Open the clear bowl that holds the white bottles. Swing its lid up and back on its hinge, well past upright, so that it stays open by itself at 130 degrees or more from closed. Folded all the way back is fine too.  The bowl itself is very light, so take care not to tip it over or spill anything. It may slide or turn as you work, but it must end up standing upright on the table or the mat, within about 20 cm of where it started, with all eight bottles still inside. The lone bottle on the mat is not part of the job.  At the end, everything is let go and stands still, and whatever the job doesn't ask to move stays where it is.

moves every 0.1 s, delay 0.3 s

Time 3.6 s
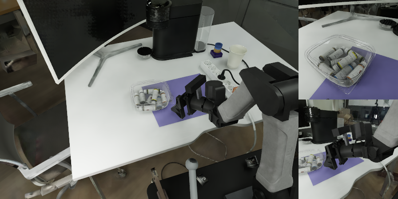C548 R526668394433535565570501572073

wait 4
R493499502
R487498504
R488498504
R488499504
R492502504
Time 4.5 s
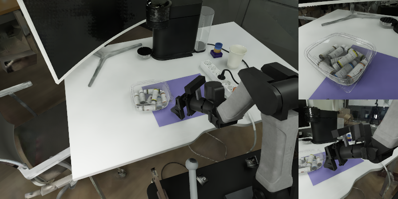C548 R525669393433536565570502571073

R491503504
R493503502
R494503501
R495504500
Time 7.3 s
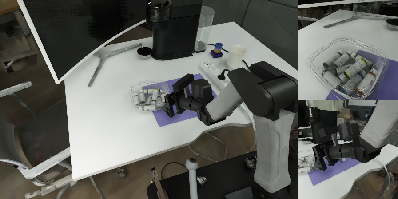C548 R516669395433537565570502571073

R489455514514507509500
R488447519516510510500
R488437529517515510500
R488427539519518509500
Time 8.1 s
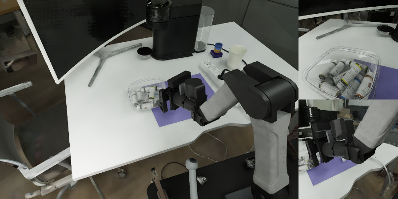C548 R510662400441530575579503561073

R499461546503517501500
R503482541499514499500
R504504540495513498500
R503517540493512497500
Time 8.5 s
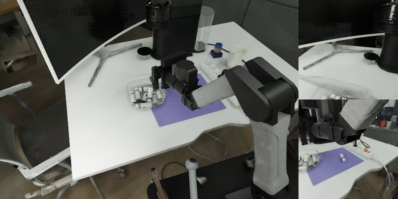C548 R505641416451513586587500549073

R503518539493511497500
R505514525495508497500
R506510522496508498500
R505509520497507498500
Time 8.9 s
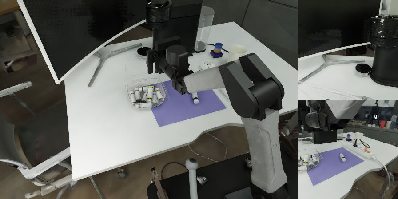C548 R502636430461512591592501539073

R503508524498507499500
R504510521498506499500
R506511517498506499500
R507510511498504499500
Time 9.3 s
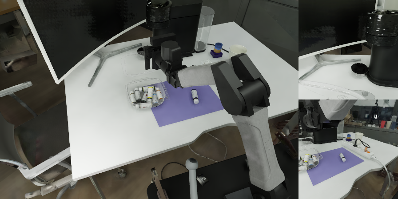C548 R501637437466514593594500534073

R507508509498504499500
R507507510499504499500
R507505512499504499500
R506507512499504499500
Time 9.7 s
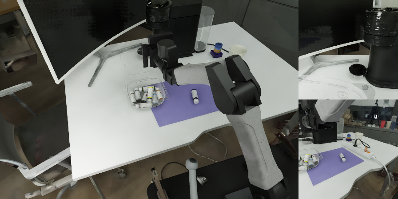C548 R500639442469515594595500531073

R507508511499504499500
R508508510499504499500
R508507507499503499500
R508506505499503499500
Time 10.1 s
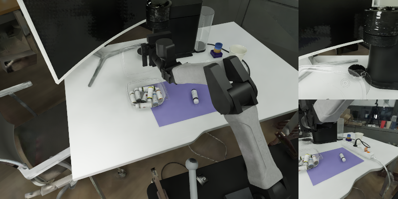C548 R499640444471515594596500529073

R508504504
R508503504
R508503504
R507503504
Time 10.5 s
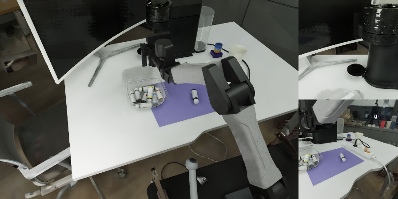C548 R499641445472516595596500528073

R507503504
R506502503
R504501502
hold
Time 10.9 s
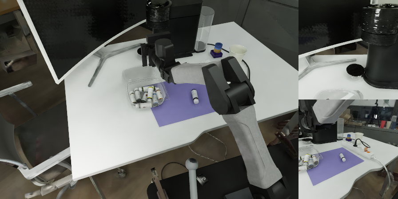C548 R500641446473516595596500527073

hold
hold
hold
hold
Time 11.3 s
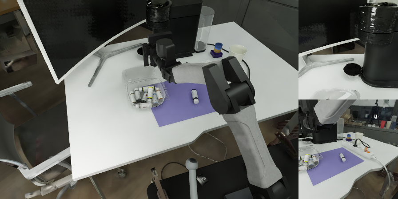C548 R501642447475517595597499526073

hold
R505498486496499499500
R511496472491499498500
R511496472491499498500
R514484466490499499500
R515472464492500500500
R518472456489499499500
R513475466492499500500
R513480465491499499500
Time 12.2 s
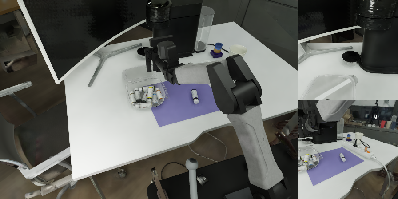C548 R505646439476529593597498525073

R516488460488499498500
R520495450484499497500
R516493460488499498500
R515490461489499498500
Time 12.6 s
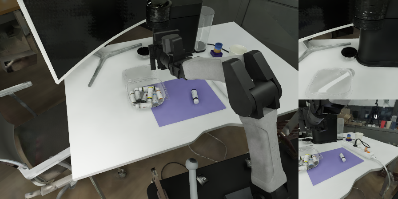C548 R510639430477536590597499525073

R514490462489498499500
R515493459488498498500
R513493464490498499500
R512493469491499499500
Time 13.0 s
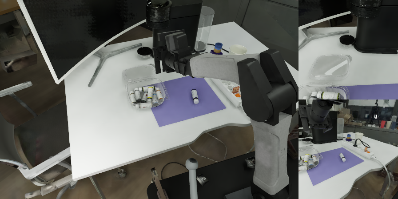C548 R515638420480548585597498524073

R510494472492499500500
R510496474493499500500
R509495477494499500500
R508493479496499501500
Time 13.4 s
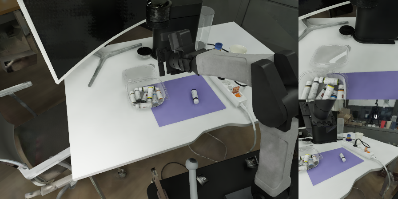C548 R518636412481556581597498525073

R507492482497499501500
R507492483497499501500
R507491483497499501500
R506491484497499501500
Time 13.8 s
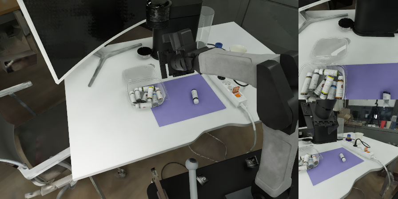C548 R520637408482561577597498525073

R505491486
R504490489
R503490491
R502490492501499503500
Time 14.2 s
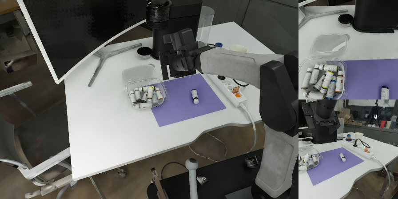C548 R521637405482564575597498525073

R502489493501499503500
R502489493502499503500
R502490495502499502500
R501494498
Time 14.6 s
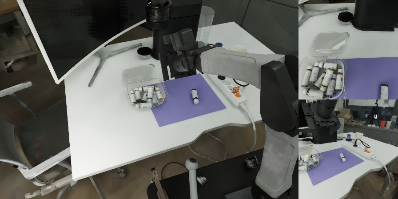C548 R522637404482565574597498525073

hold
R499503501
R500503501
R500502501
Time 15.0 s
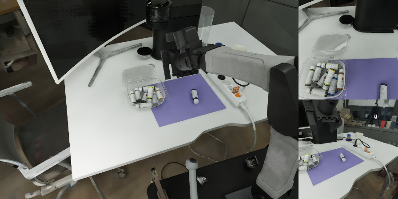C548 R522634403480563575597499526073

R499501502
R499500502
hold
hold
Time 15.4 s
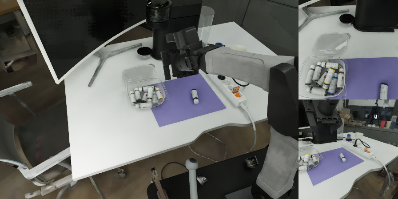C548 R522634402480564575597500526073

hold
hold
hold
hold
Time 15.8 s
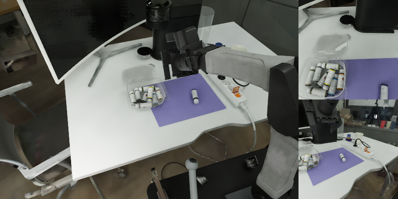C548 R522634403480563575597500526073

hold
hold
hold
hold
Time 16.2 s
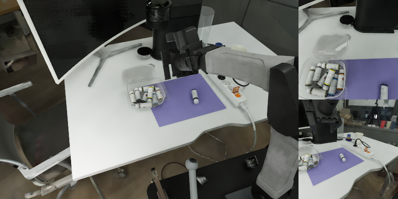C548 R522634403480563575597500526073

hold
hold
hold
hold
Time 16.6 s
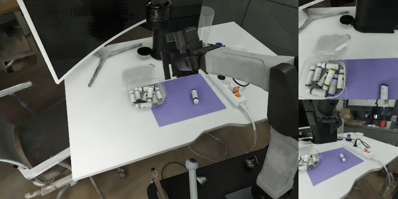C548 R522634403480563575597500526073

hold
hold
hold
hold
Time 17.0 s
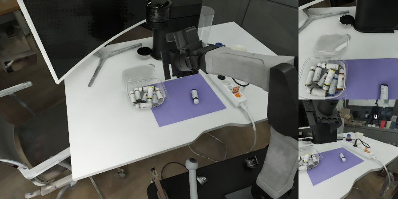C548 R522634403480563575597500526073

done
